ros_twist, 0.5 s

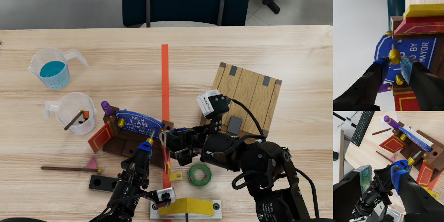R 246 -2 235, 42 76 -50, 44 -65 -62, 23. L 267 44 113, 94 -34 -8, -6 5 -100, 15. Camera 1 2 865, 43 0 -90, 0 -100 0

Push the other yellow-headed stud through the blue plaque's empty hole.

right_twist: {linear: {x: 0.000, y: 0.000, z: 0.000}, angular: {x: 0.00, y: 0.00, z: 0.00}}
right_gripper: {position: 0.023}
left_twist: {linear: {x: 0.004, y: -0.003, z: -0.004}, angular: {x: 0.00, y: 0.00, z: 0.00}}
left_gripper: {position: 0.000}
